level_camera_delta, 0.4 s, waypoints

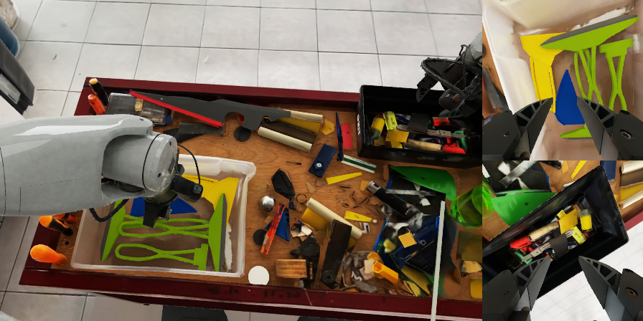R 408 618 428, -4 99 12, -78 -11 61, 51. L -145 682 238, 0 99 12, -26 11 -96, 52. Camera 745, 0 90 43, 100 0 0

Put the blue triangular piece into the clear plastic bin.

R500500500500500500501 L500474501500500500501
